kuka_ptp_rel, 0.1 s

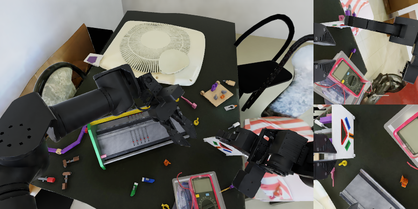R joints -55 -82 69 -154 38 24 74, 380 -188 163, 54 8 -84, 49 78 39, 12. L joints -99 24 -113 -76 59 -13 -73, 375 -64 190, -51 -57 -64, -70 71 -7, 30. Camera 142 78 750, 57 -8 -82, -13 -99 0

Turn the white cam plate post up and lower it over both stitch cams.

R: PTP_REL {A1 1.41, A2 -0.36, A3 1.40, A4 -1.05, A5 5.66, A6 -1.14, A7 -0.28}
R: GRIP(0.0)
L: PTP_REL {A1 0.03, A2 1.20, A3 0.15, A4 -2.05, A5 1.88, A6 2.87, A7 2.37}
L: GRIP(30.3)
